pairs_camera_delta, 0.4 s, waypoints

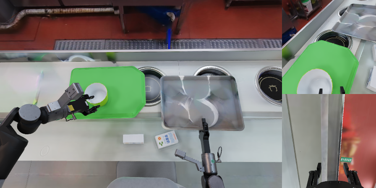R 292 139 829, 0 -92 40, -3 -40 -92, 53. L -206 36 757, 57 -16 80, 52 83 -21, 43. Camera 949, -2 -39 -92

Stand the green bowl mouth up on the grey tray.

R: position x=-1 y=+50 z=-19 rotation rx=+5.5 ry=+0.0 rz=+0.2 grip=+1 | L: position x=+19 y=+2 z=+43 rotation rx=-0.5 ry=+0.2 rz=+0.0 grip=-6
